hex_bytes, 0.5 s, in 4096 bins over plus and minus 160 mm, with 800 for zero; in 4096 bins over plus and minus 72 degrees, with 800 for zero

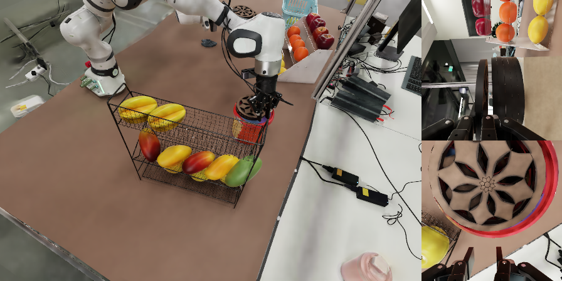R 250 660 594, 12 94 -32, 93 0 36, 32. L 187 657 1422, 96 -1 27, 0 100 3, 10. Camera 871, 5 81 58, 100 -6 0

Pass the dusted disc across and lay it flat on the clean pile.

8028017FF8008008009F5801805803800800800FFC
